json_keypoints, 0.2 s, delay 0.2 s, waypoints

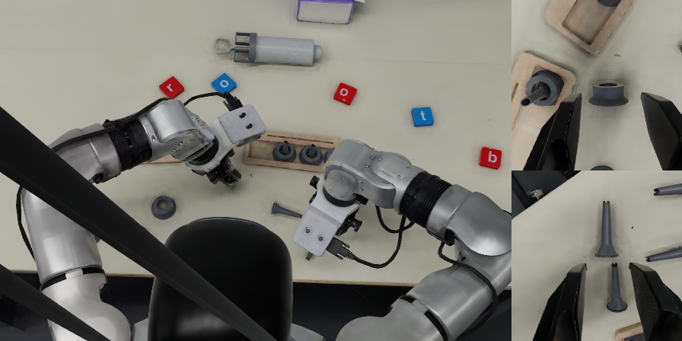R 241 -114 48, -13 7 -99, 47 88 1, 33. L 325 41 56, 17 -31 -93, -85 -53 2, 45. Camera -77 -31 955, 40 3 -91, 7 -100 0
{"right": {"points": [257.0, -123.1, 166.8, 228.9, -137.6, 48.0, 253.8, -90.6, 48.3]}, "left": {"points": [303.9, 78.3, 168.1, 297.2, 23.7, 56.6, 352.3, 57.9, 55.4]}}

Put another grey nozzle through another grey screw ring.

{"right": {"points": [256.2, -120.2, 166.7, 229.9, -137.3, 47.9, 254.1, -89.6, 47.7]}, "left": {"points": [302.6, 80.0, 168.4, 296.2, 25.5, 57.0, 350.7, 59.3, 55.7]}}
